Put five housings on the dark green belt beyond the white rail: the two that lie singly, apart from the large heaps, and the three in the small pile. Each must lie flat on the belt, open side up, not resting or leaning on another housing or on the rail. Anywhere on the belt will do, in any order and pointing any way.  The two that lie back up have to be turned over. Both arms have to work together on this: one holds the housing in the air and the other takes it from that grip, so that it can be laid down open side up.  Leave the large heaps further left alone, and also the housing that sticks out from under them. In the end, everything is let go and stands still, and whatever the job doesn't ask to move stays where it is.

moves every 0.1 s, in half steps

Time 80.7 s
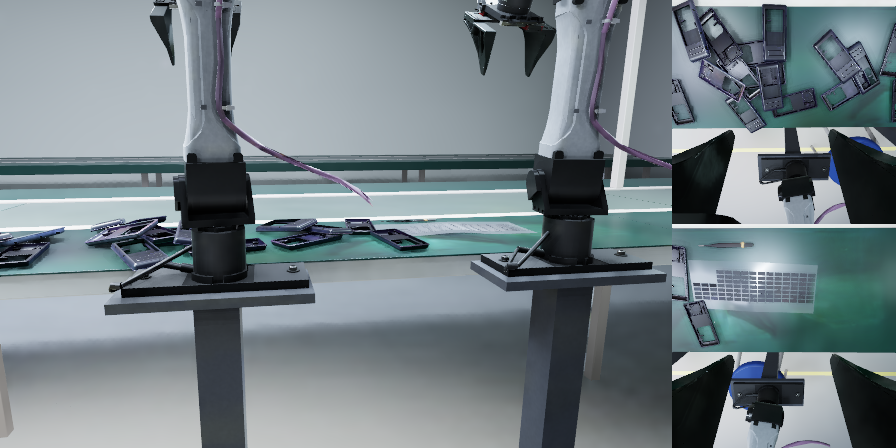C511 R579469471492588547599500517087 L443468448494588547599498516087

L512510504
L523520510
L547544518503502500500
L569556522506502502500
L593570523507500500500
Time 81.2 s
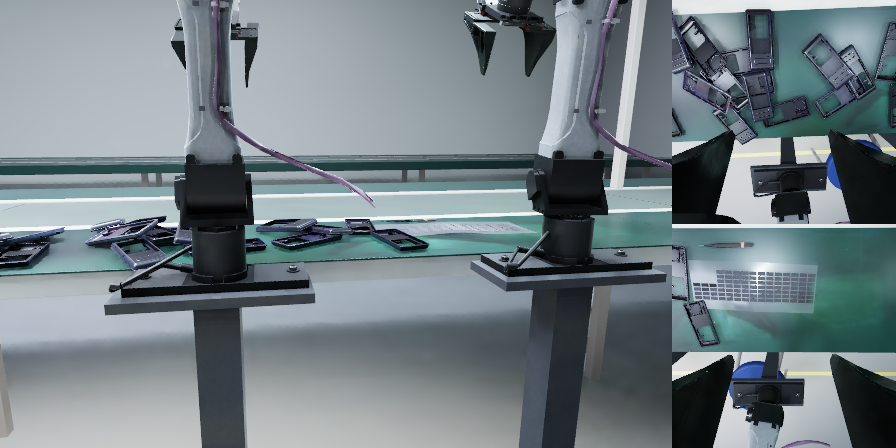C511 R579469471492588547599500517087 L452477454496588548599498512087

L603580526507498500500
L607590529507494500500
L604596532507494500500
L601596532507492500500
L599594532509492502500
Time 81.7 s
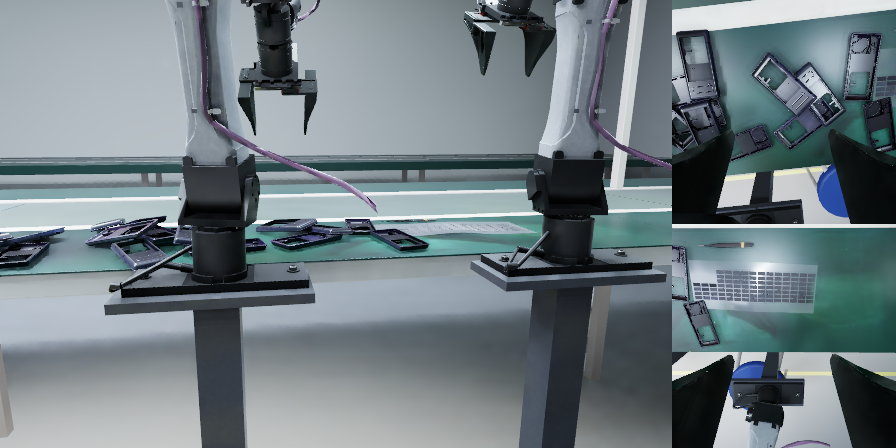C511 R579469471492588547599500517087 L477497463499584555600497506087

L599600535508494503500
L599610535505494504500
L598612537503494502500
L598610537505496504500
L589602532505496504500
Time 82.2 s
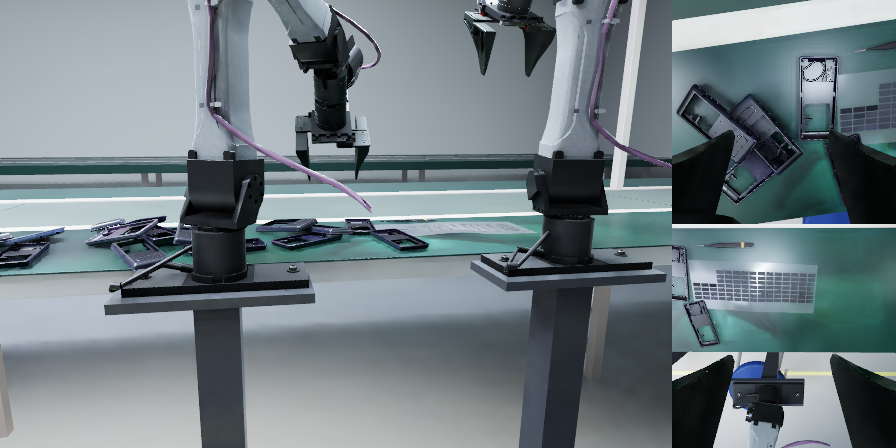C511 R579469471492588547599500517087 L500519473501580560600497502087

L579594528504496505500
L555568520504496505500
L538548516504496505500
L522520514506496502500
L516510512506496502500
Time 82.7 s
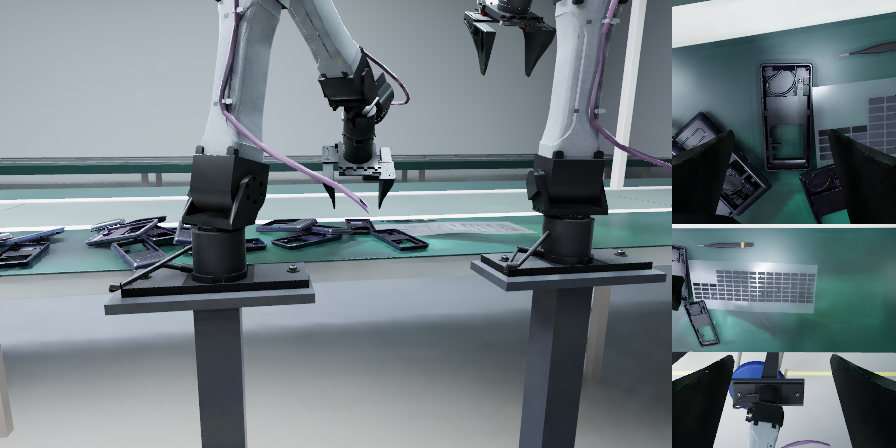C511 R579469471492588547599500517087 L511532476500580560600499502087

L510502510
L507500508
L507498508
L507496508
L507498508
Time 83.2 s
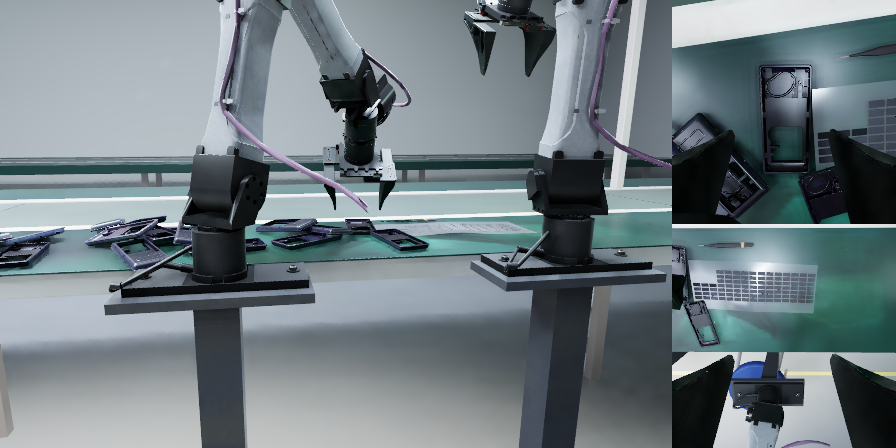C511 R579469471492588547599500517087 L511533476499579561600499503087

L507496508
L505496506
L505494506
L505494506
L505494506
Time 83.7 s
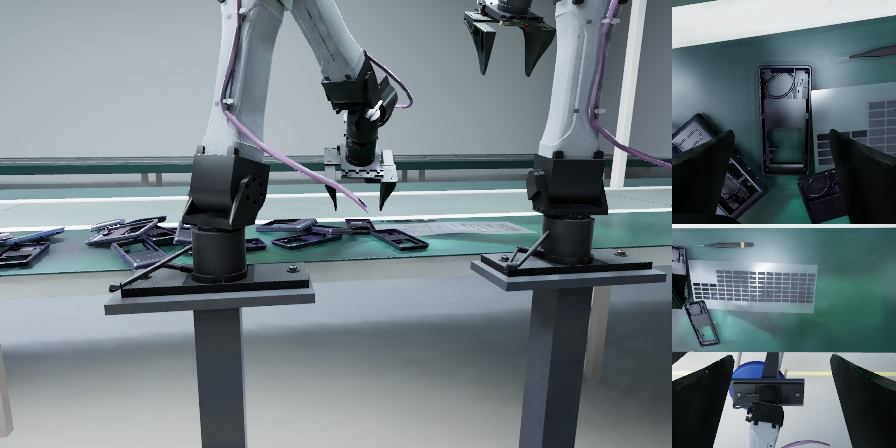C511 R579469471492588547599500517087 L511533477498579561600500503087

L504494505
L502494504
L502496501
hold
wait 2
L502514501
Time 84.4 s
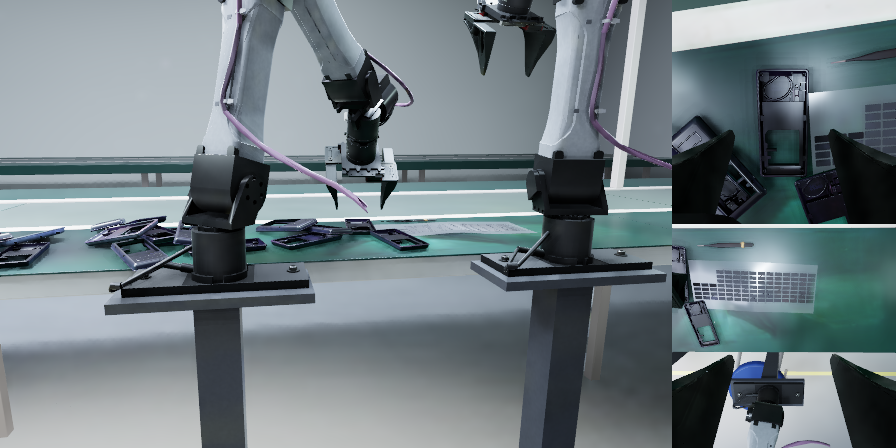C511 R579469471492588547599500517087 L512532477498578562600499503087

L500528503
L498542499
L493554492495500504500
L489554484492500504500
L484556478491500506500
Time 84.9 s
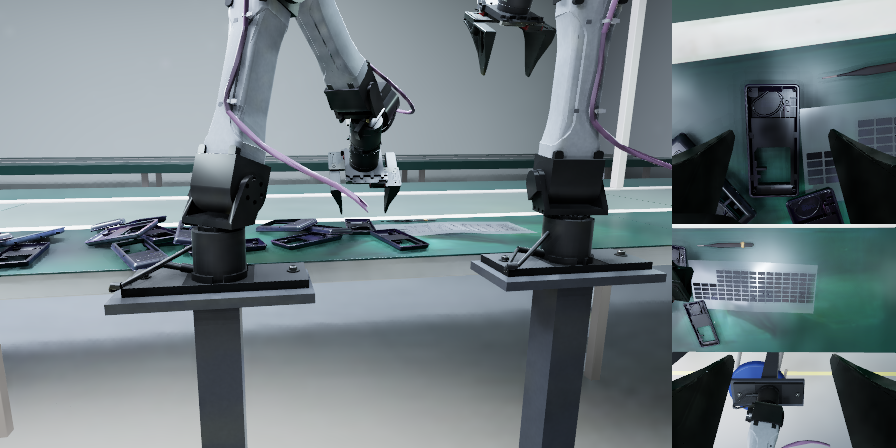C511 R579469471492588547599500517087 L514536481500576565600497503087

L483548477491500506500
L484542478491500506500
L484536478491500506500
L484534478492500504500
L484530478492500504500
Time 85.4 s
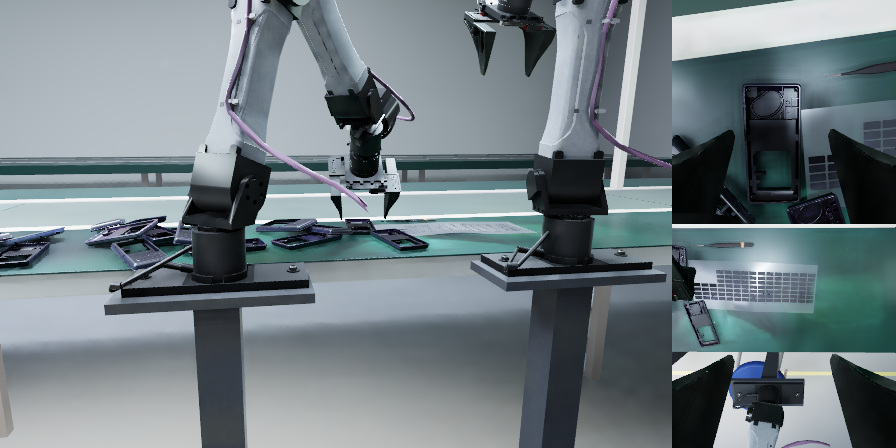C511 R579469471492588547599500517087 L514538481500576565600497503087

L484530478492500504500
L483530477491500506500
L483530477491500506500
L486524482492500504500
L491514488
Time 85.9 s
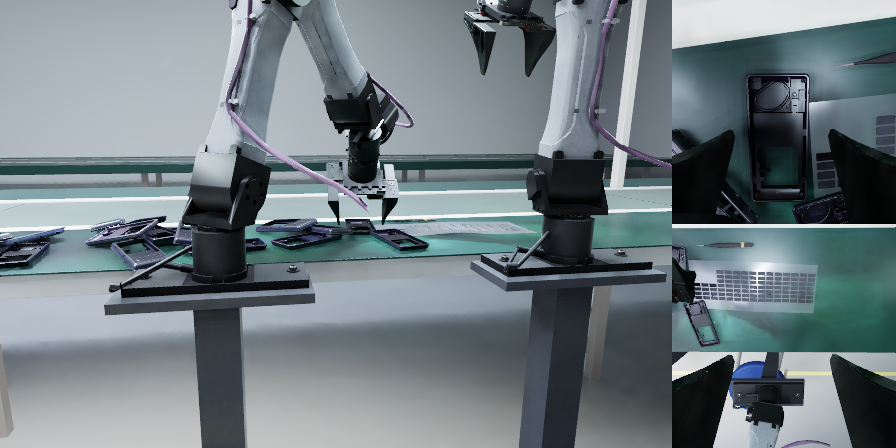C511 R579469471492588547599500517087 L512541479499578563600499503087

L495506494
L498504496
L498502496
hold
hold
hold
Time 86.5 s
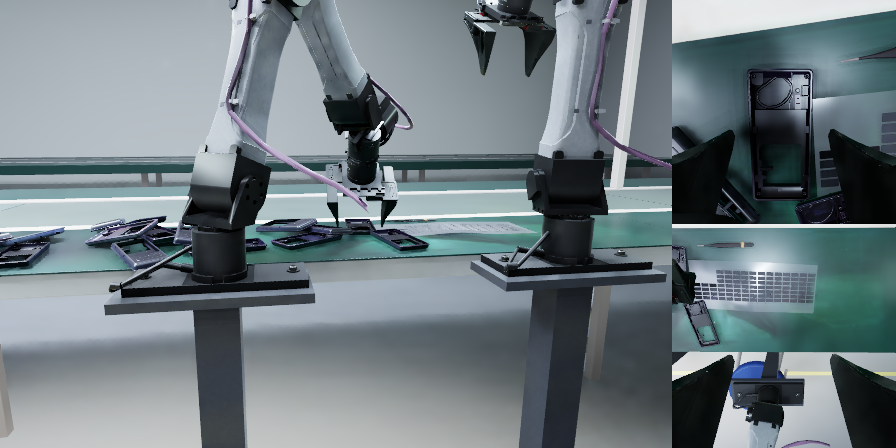C511 R579469471492588547599500517087 L512542478498579562600500503087

hold
L502498501501500498460
L502498501501500498460
L502498501500500500460
L502498501500500500460
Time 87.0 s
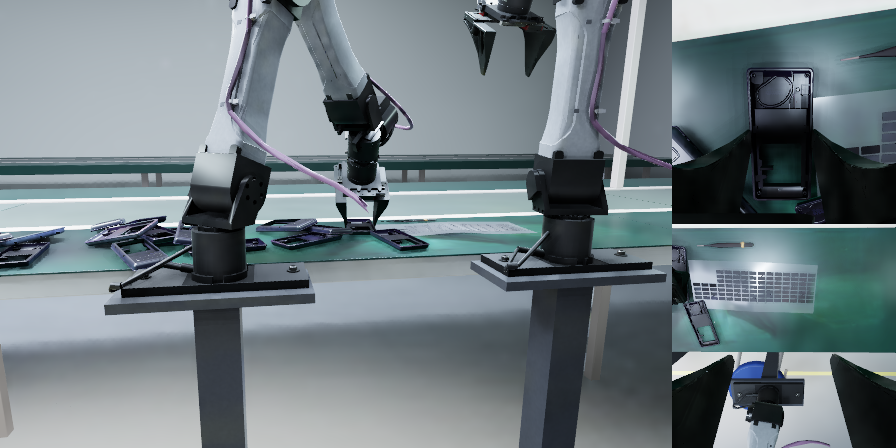C511 R579469471492588547599500517087 L512542478499579562600500503054

L500498503503500500460
L500498503503500500460
R491510496 L507466513507500498490
R483520492 L515434524510500493490
R463540482504498501500 L506404525509498494490
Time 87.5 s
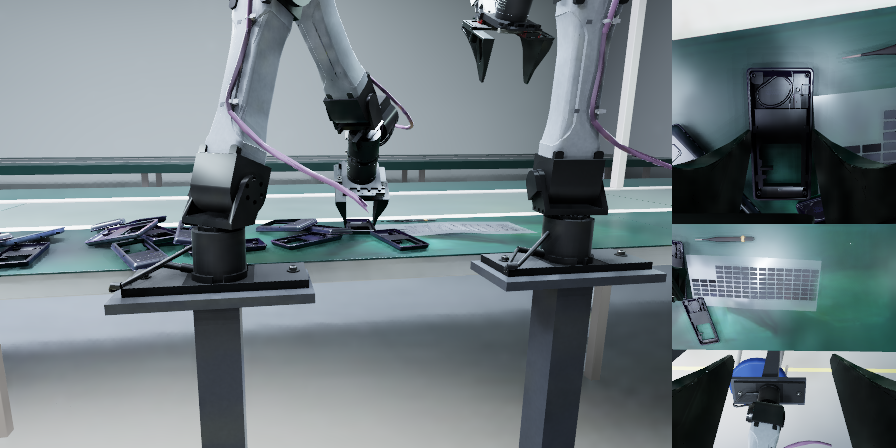C511 R577473471491589544598501518087 L511541477497580560600501503054

R446546472509498502500 L501378526512498494490
R432562458510498503500 L468368551516498492490
R424574455510500503500 L430376575516496492490
R421586452510500503500 L390418587511496496490
R421590455509502504500 L378452588507500500490
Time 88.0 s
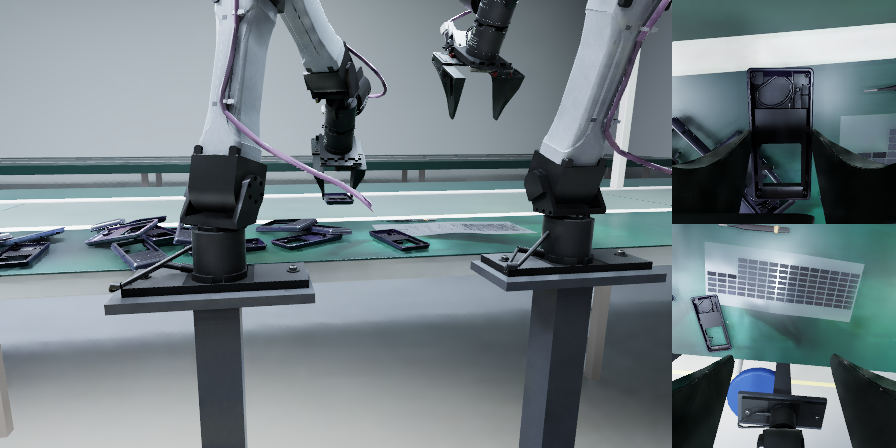C511 R561491463486587548596501526087 L497528485494580559600500510054

R424590455511502506500 L382468589507504500490
R424590457512504504500 L387476595507506500490
R424590457512504504500 L388486598506506502490
R428590460512504504500 L386490597506504502490
R429590461511506506500 L385486598506504502490
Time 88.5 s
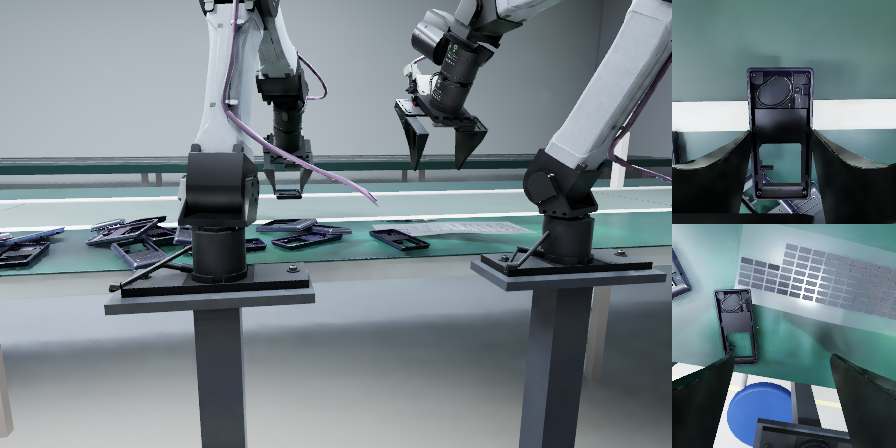C511 R543513453480583552594501535087 L470528501491580559599500516054

R428590463512506504500 L382484599507504500490
R436580469512508504500 L382496599507504500490
R445576473509508502500 L384508595506506502490
R464552485508510503500 L411528580505506504490
R474534491508508503500 L436542564505508504490
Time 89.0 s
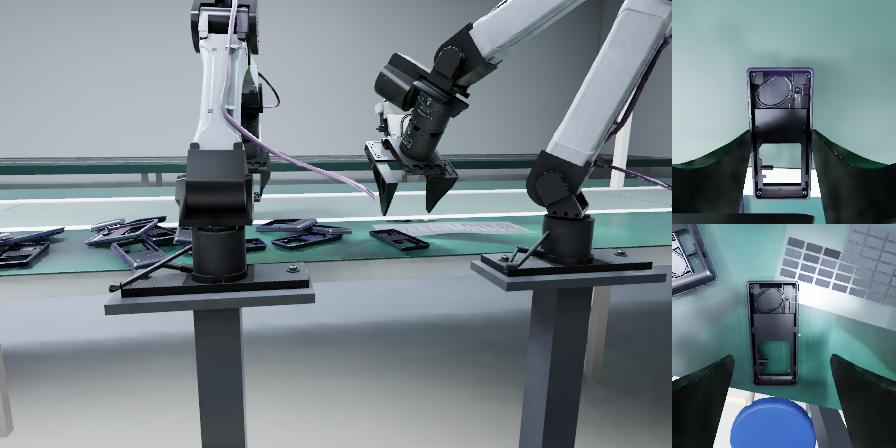C511 R530530446478581555593500537087 L446534517488580559598500520054

R484514498508508503500 L469540547506508502490
R487508500508506503500 L488530539507508500490
R492502504506506502500 L493512532509506502490
R495498504506504502500 L493502530509504502490
R498496503504504501500 L492496527509504502490
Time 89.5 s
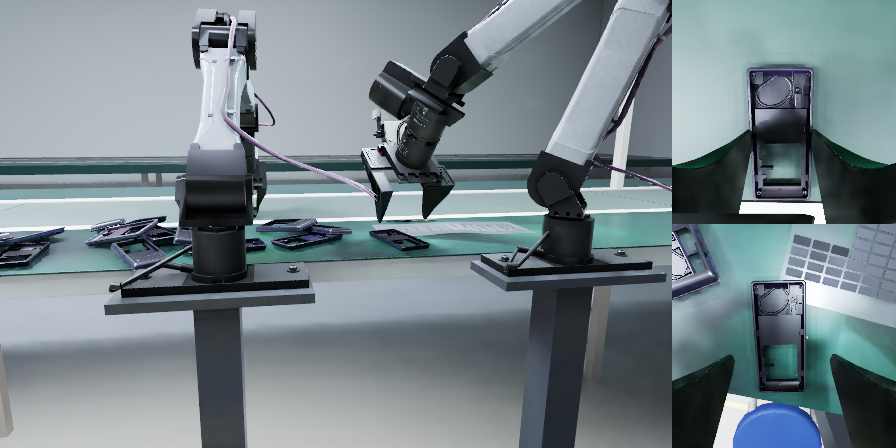C511 R529532445478580556593500536087 L444542520490580559598500518054

R496496502 L493498522506504502490
R495496504 L493494520506504502490
R495496504 L493494520506504502490
R496496505 L493494520506504502490
R498496503 L492494517506504502490
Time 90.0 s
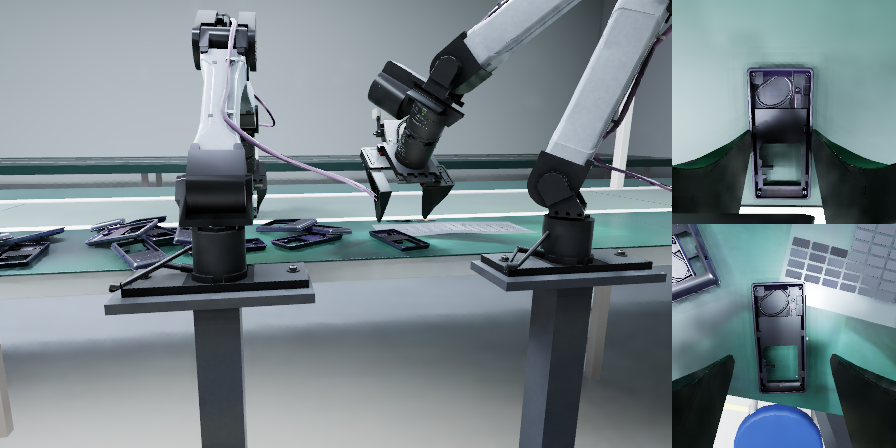C511 R528532446479579558594500535087 L444543521490580560598500517054

R499496502 L492494517
L493494515
L493494512
L494494511
L494494508
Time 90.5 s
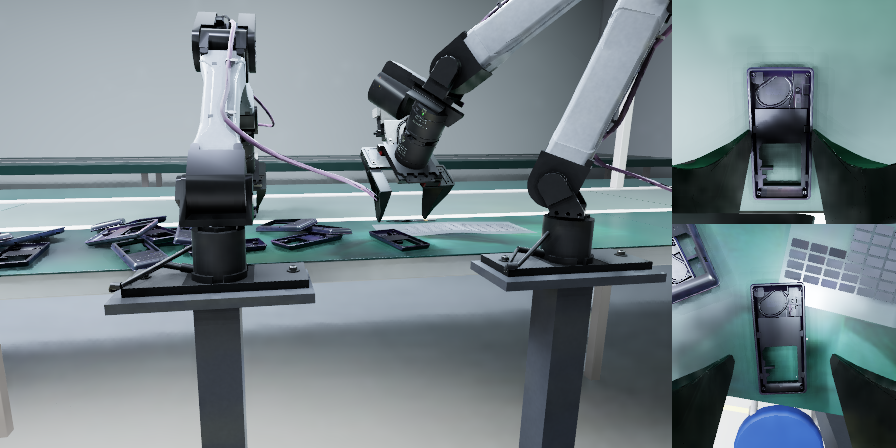C511 R528532446479579558594500535087 L444543522490579561599500516054

L496494505
L498496503
L500496503
L500496503
hold
hold
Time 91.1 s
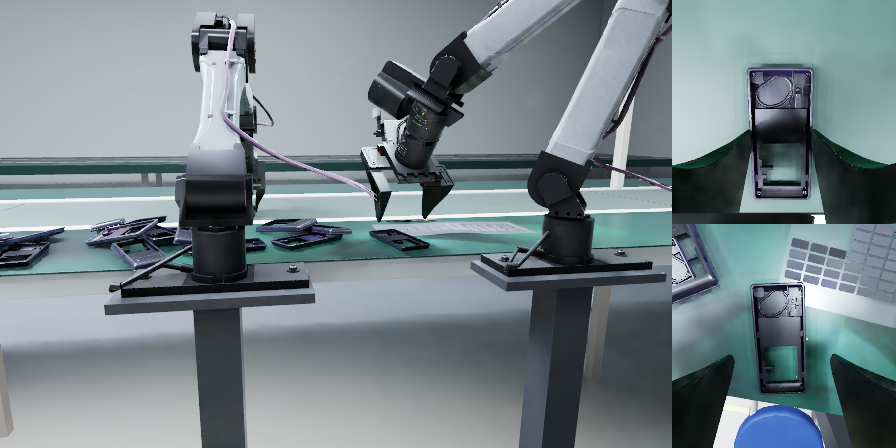C511 R528532446479579558594500535087 L443542523490578562599500516054

hold
hold
R497514500500496503500 L500498500498498499523
R496528502499494502500 L501498498498498499523
R504546495497494498500 L501498498498498499520
R512560491493494492500 L502504494
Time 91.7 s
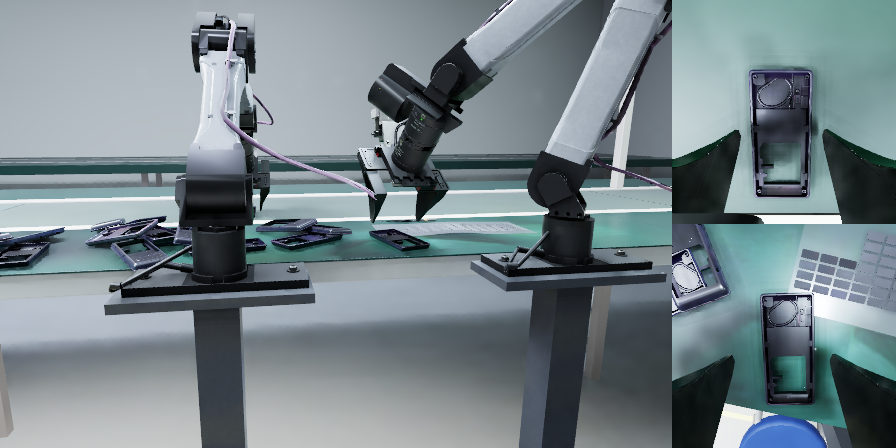C511 R526534447475576560593503536087 L443541524490578562599500516076

R514556491493496490500 L501502496
R513548493494496491500 L501502496
R512536494495496494500
R513532493495498494500
R513526493495498494500
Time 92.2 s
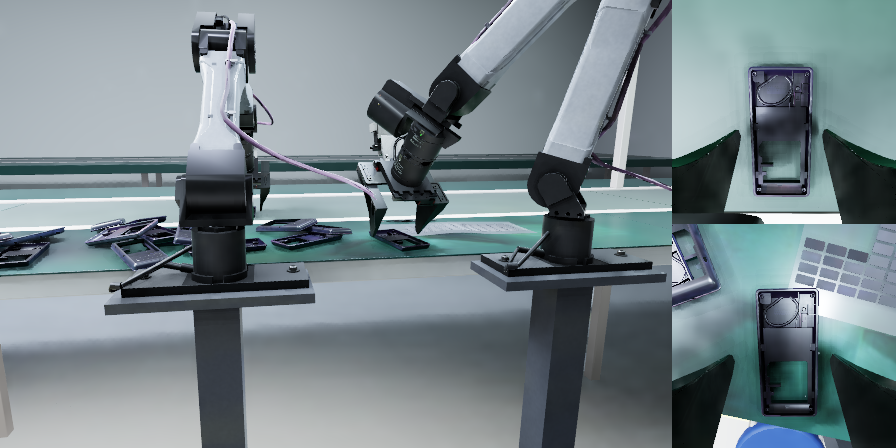C511 R526539447475577559593502537087 L443542523490578561599500516076

R513524493495498494500
R512520494495498494500
R512518494495498494500
R512518494495498494500
R512518494495498494500
R512516494496498495500
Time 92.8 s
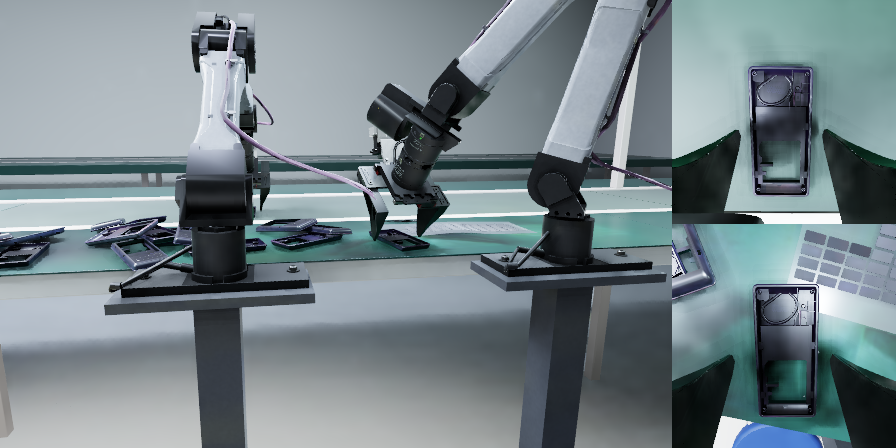C511 R527541446476578558593501538087 L443542523490578561599500516076

R506510495
R504504498
hold
hold
R500500500500500500460
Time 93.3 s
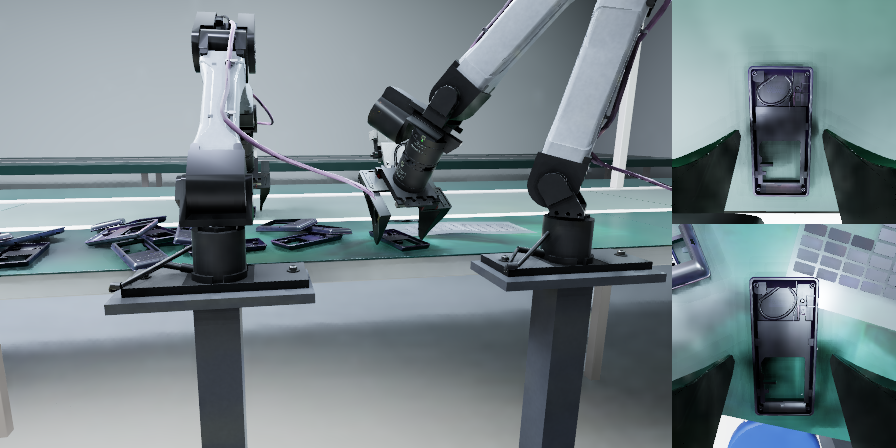C511 R527542445476579557592500539078 L443542523490578561599500516076

R500500500499502502460
R499500502499502502460
R499500502500502500460
R499500502500500500460
R499498502500500500460
